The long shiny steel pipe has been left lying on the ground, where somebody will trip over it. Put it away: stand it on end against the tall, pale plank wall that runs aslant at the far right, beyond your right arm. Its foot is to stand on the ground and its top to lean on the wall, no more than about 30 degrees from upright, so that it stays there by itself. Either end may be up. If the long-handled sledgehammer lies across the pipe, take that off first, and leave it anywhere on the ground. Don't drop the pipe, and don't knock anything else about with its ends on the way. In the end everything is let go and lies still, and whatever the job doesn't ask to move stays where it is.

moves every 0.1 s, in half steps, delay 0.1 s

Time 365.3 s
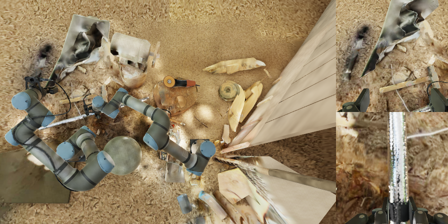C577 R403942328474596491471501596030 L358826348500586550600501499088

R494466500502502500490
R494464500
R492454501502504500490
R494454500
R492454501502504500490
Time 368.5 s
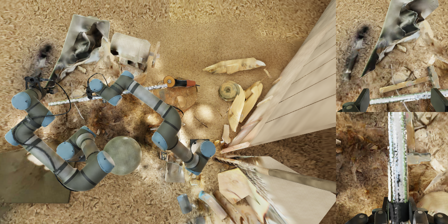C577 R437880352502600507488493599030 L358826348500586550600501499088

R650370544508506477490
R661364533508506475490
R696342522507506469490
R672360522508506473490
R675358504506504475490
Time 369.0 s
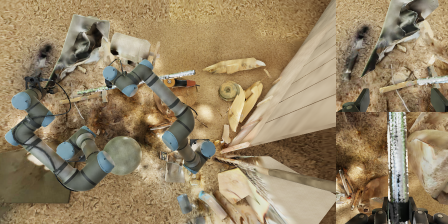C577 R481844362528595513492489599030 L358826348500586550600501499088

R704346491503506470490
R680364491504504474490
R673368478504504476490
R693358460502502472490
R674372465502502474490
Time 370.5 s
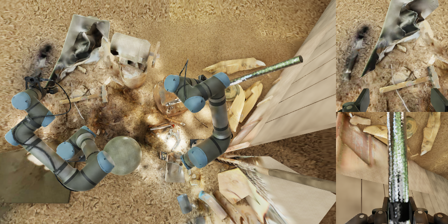C577 R591764330577562512490494599030 L358826348500586550600501499088

R507494493
R502498498
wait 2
R507504507500502498490
R524514524498508496490
R550532548498518494490
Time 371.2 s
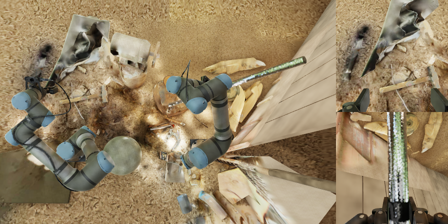C577 R593764330578561511491494599030 L358826348500586550600501499088

R582550567497530492490
R613566577499538488490
R643582576497544486490
R670596562495548486490
R690606542493550487490
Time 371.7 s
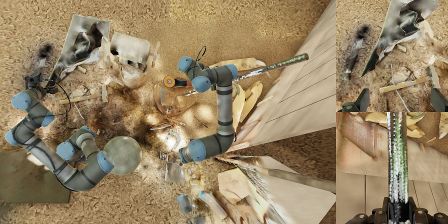C577 R617778345583555488517496598030 L358826348500586550600501499088

R700612515491550487490
R698614490491548487490
R688612464491546489490
R664602446491540491490
R635588439492534495490
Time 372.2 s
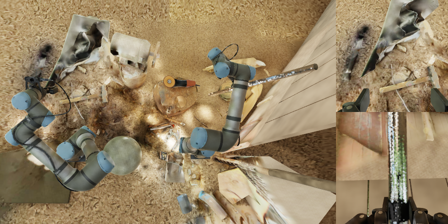C577 R661804345576544453553499585030 L358826348500586550600501499088

R600568446494526497490
R561542463496516498490
R525516482498506498490
R505502494
hold
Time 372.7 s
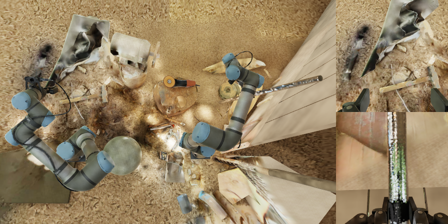C577 R678815337569540440565502576030 L358826348500586550600501499088

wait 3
R504510496
R507522493
R509524491
R509524491502500502490
R509524491
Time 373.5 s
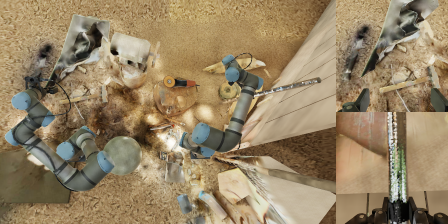C577 R679819335569540440565501576030 L358826348500586550600501499088

R509524491
R507522493
R507520493
R507520493
R507516493
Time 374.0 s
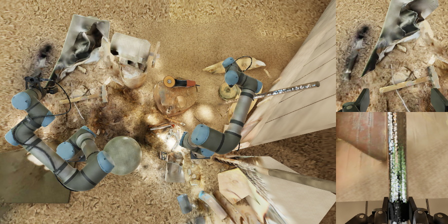C577 R681824334569541440565501576030 L358826348500586550600501499088

R506516496
R504514496
R504514498502500502490
R504512498
R504512498
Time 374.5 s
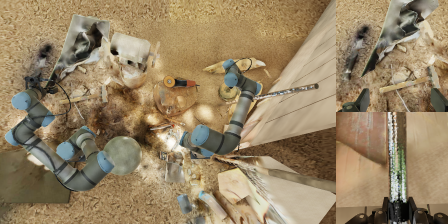C577 R683827333569542441565501576030 L358826348500586550600501499088

R502510496
R502508498
R502508498
R502508500
R502506500
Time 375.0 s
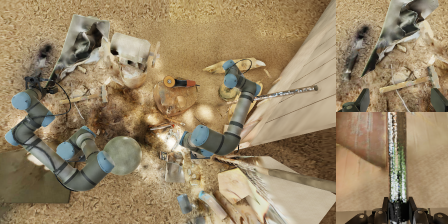C577 R683829332568542441565501576030 L358826348500586550600501499088

R500504500
R500504498
R500506498
R502504500
R502506500
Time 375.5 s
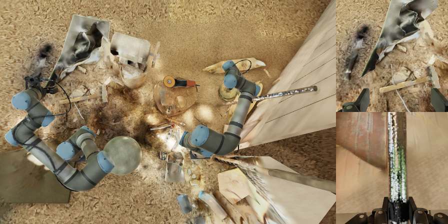C577 R683831332568542441565501576030 L358826348500586550600501499088

R502506500
R500506500
R500504500
R500506500
R500506500
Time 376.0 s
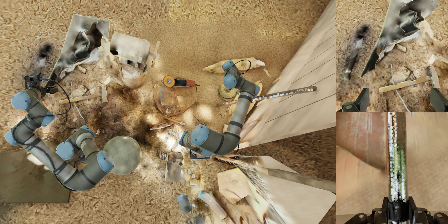C577 R683832332568542441565501576030 L358826348500586550600501499088

R502506500
R502506500
R502504500
hold
hold
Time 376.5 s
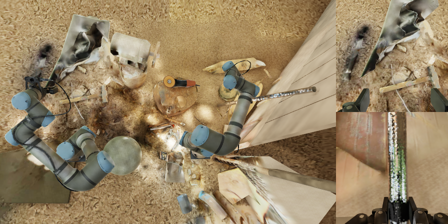C577 R684833332568542441565501576030 L358826348500586550600501499088

hold
R500500500500500502540
R500500500500500502540
R498500500500500500540
R498500500502502500540
R498500500500500500529
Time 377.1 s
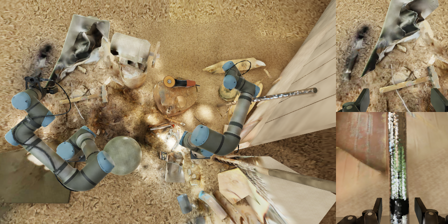C577 R684833332568543441565501576057 L358826348500586550600501499088

R500502500500500502517
hold
hold
hold
hold
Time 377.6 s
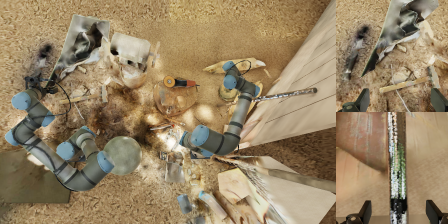C577 R684833332568543441565501576080 L358826348500586550600501499088

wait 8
R495496508
R480484530
R459468558
R436454578502500502500
R419448583
R408446578
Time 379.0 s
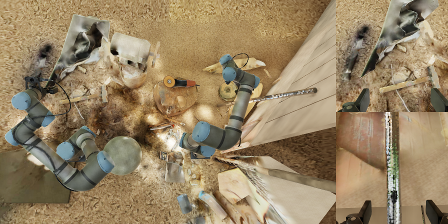C577 R675826342568544441565501576080 L358826348500586550600501499088

R409450566498500498500
R424458548
R448472530
R477488514
R494498504
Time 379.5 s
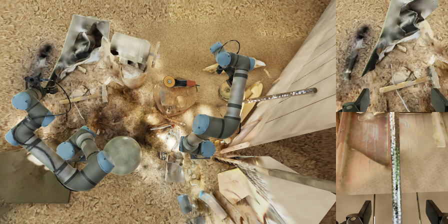C577 R658817354568543441565501576080 L358826348500586550600501499088

hold
hold
hold
hold
hold
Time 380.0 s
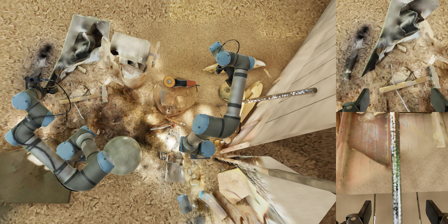C577 R658817354568543441565501576080 L358826348500586550600501499088

hold
hold
hold
hold
hold
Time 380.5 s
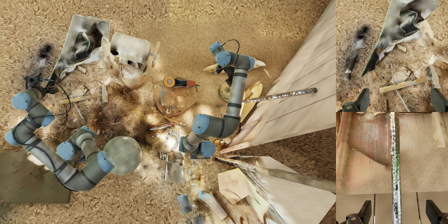C577 R658817354568543441565501576080 L358826348500586550600501499088

hold
hold
hold
hold
hold
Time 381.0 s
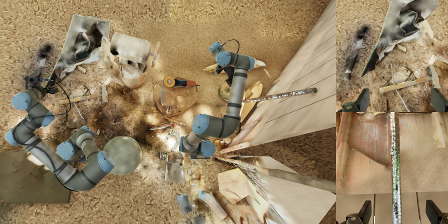C577 R658817354568543441565501576080 L358826348500586550600501499088

done
